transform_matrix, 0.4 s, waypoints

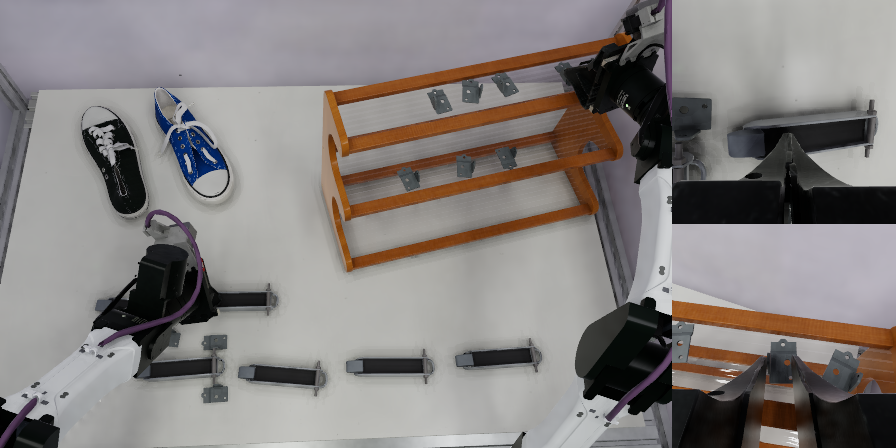R 561 -409 322, 91 34 -25, 35 -94 1, 23. L 319 160 35, 60 -29 -75, -1 -94 35, 0. Camera 7 2 1003, 41 -5 -91, -4 -100 4
right matrix: 0.232 0.349 0.908 0.561 0.092 -0.937 0.337 -0.409 0.968 0.005 -0.249 0.322; gripper: 0.023
left matrix: 0.800 -0.013 0.600 0.319 0.203 -0.935 -0.291 0.160 0.565 0.354 -0.745 0.035; gripper: 0.000

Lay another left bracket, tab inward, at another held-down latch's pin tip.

right matrix: 0.238 0.341 0.909 0.557 0.096 -0.940 0.328 -0.402 0.966 0.010 -0.257 0.318
left matrix: 0.805 0.000 0.593 0.317 0.202 -0.940 -0.275 0.162 0.557 0.341 -0.757 0.026
